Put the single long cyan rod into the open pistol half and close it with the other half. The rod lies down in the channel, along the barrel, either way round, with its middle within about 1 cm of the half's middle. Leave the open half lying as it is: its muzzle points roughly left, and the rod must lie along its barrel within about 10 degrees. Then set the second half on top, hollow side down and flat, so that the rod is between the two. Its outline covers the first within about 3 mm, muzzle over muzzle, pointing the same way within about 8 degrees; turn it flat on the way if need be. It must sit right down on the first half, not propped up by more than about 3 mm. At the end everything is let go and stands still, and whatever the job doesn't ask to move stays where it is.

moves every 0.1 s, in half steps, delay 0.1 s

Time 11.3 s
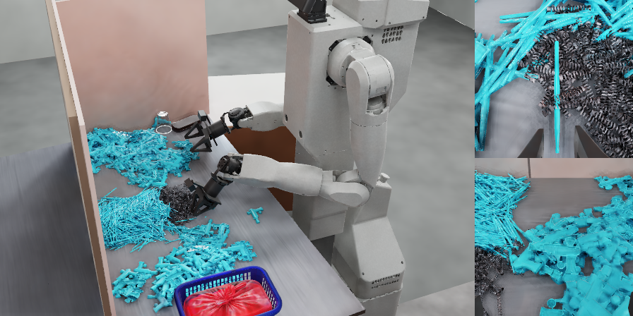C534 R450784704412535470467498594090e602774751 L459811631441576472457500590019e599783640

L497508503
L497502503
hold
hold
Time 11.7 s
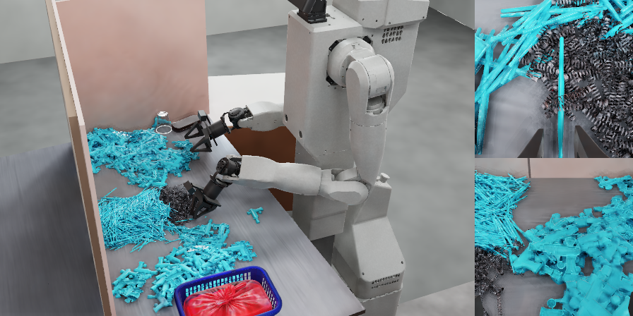C534 R450784704412535470467498594090e602774751 L459813631442577472456500590019e598783642

L497496499
L497496499
hold
L497504499
L497508497499500503500
L497512497
L498514501
L498512501
L497508499
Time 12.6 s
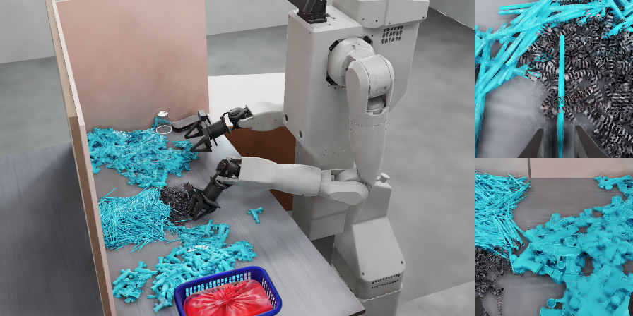C534 R450784704412535470467498594090e602774751 L459815631442576471455499590019e598783642

L498506501
L498506501
L500506500
L500508500
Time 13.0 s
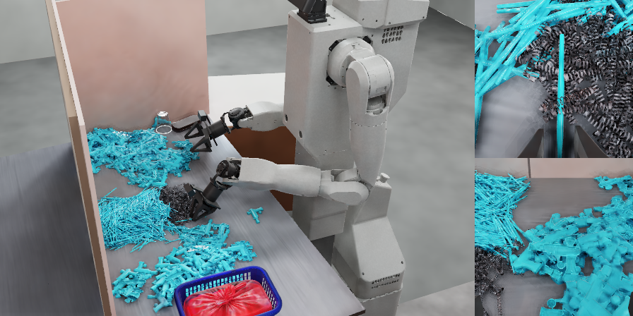C534 R450784704412535470467498594090e602774751 L459816631441576471455499589019e598783642

L500510500e501500508
L500512500e501500508
L500500500
L500500500
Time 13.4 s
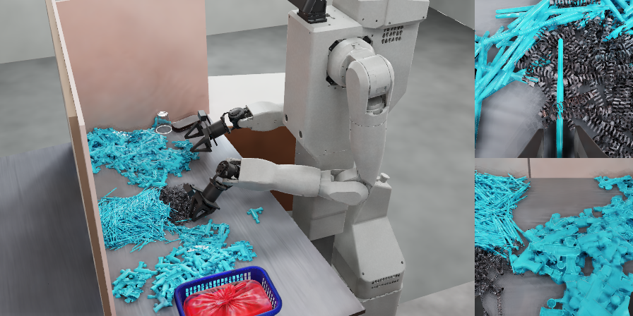C534 R450784704412535470467498594090e602774751 L458816631441575471456500590019e598783642

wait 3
L502502504
L503502503
L503504503
L503504503
L503506501
L503508501
L503510503
L503512503
L500500500
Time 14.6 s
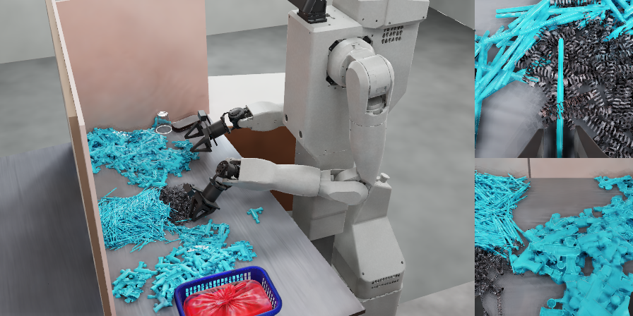C534 R450784704412535470467498594090e602774751 L458816631441575471456500590019e598783642

hold
hold
hold
hold
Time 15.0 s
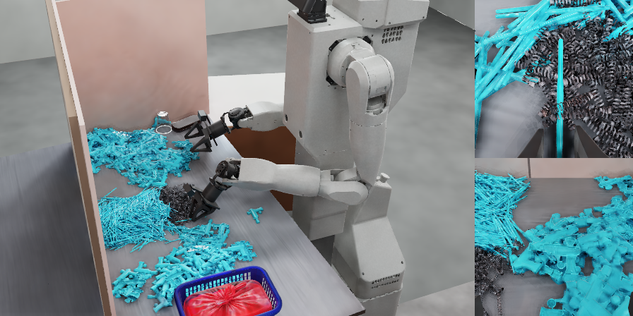C534 R450784704412535470467498594090e602774751 L458816631441575471456500590019e598783642

L501502502500500500487
L501502502501500502487
L499502503501500502495
hold
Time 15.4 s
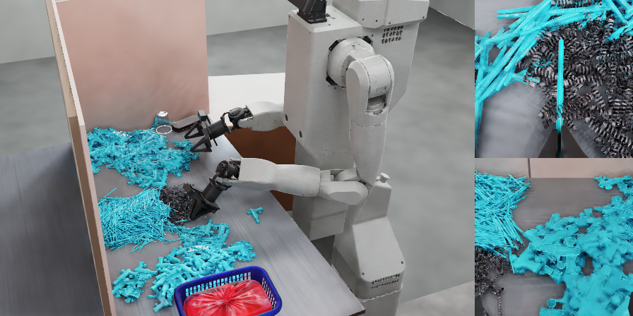C534 R450784704412535470467498594090e602774751 L458816631441575471456500590003e598783642

hold
hold
hold
hold
hold
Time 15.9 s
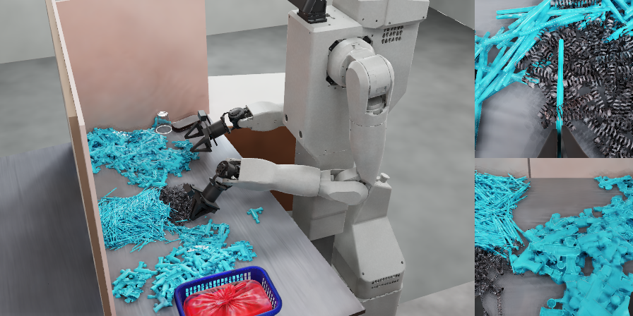C534 R450784704412535470467498594090e602774751 L458816631440575471456500590003e598783642

hold
L501486502498504501500
L502474504497510503500
L502452505496516506500
L503436501495518509500
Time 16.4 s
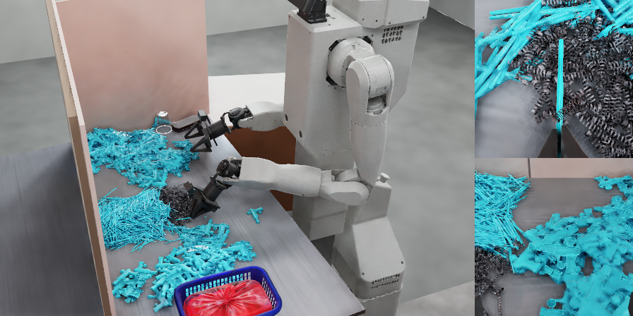C534 R450784704412535470467498594090e602774751 L458814632439575473460499591003e599783640

L504452500495528504500
L506474504497536497500
L507490501495540494500
L504486494494538496500e487484361
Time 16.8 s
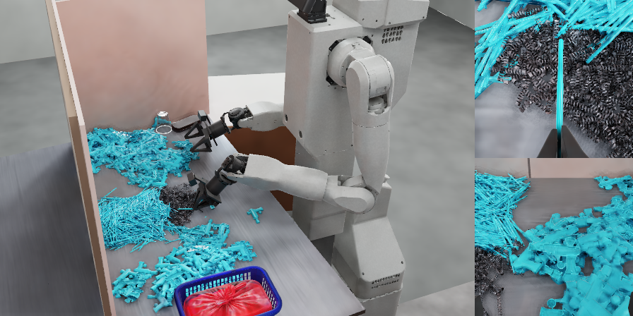C534 R450784704412535470467498594090e602774751 L460809636435575487480500598003e602783628

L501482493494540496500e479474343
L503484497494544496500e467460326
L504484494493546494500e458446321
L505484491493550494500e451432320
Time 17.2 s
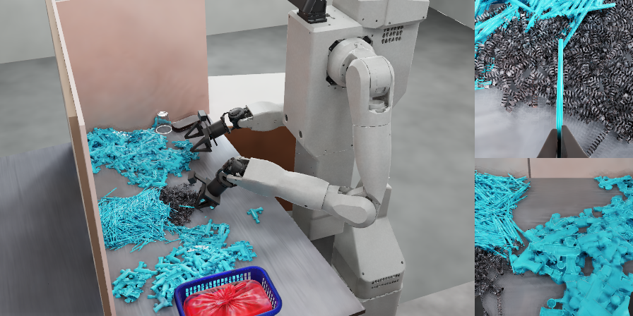C534 R450784704412535470467498594090e602774751 L462808638436577501503501600003e599779605

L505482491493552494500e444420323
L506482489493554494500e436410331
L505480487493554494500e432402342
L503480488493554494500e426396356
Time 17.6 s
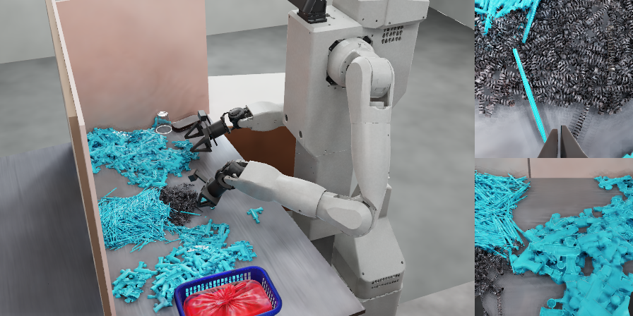C534 R450784704412535470467498594090e602774751 L464808641442580517531502595002e592770582

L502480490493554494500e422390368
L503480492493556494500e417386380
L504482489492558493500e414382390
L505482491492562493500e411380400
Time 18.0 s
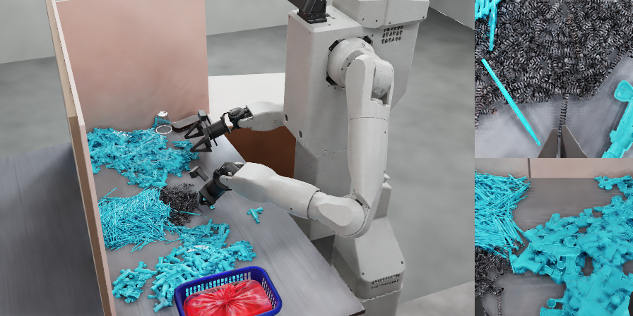C534 R450784704412535470467498594090e602774751 L466807643450582530553501585002e583758567

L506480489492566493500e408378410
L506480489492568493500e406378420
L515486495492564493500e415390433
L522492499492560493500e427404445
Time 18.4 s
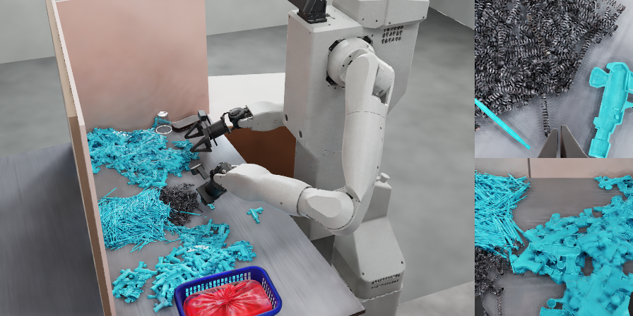C534 R450784704412535470467498594090e602774751 L468806645461583539571500570002e574747558

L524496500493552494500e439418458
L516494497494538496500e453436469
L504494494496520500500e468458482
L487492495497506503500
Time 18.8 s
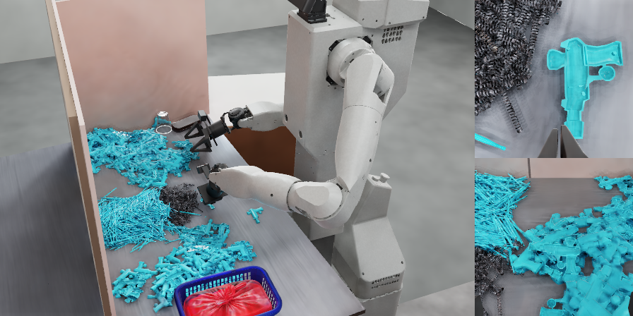C534 R450784704412535470467498594090e602774751 L473808646476586545587498550002e566737552

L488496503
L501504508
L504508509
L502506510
